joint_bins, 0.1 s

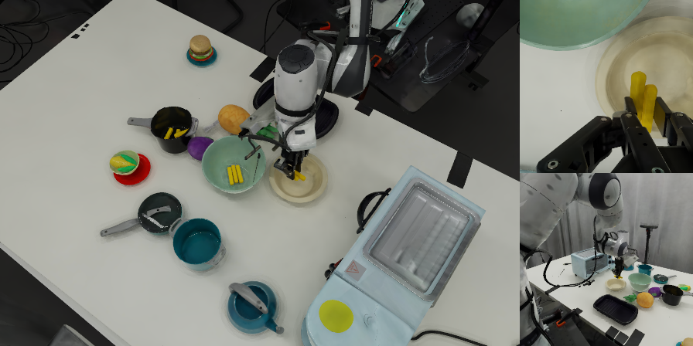R joints -7 40 25 -111 -15 156 -75, 611 225 90, 9 18 -98, -98 -16 -12, 23. Camera 995 513 981, -31 -34 -89, -74 67 1

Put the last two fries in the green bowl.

128 128 128 128 128 128 127 1
